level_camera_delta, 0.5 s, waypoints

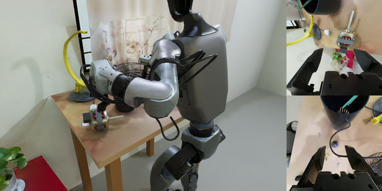R 19 365 813, -35 83 -43, -74 4 67, 49. L -155 322 566, -25 82 52, 32 57 -75, 80. Camera 461, 0 47 88, 100 0 0

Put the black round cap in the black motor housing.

R511541516502496502501 L500500500500500500501
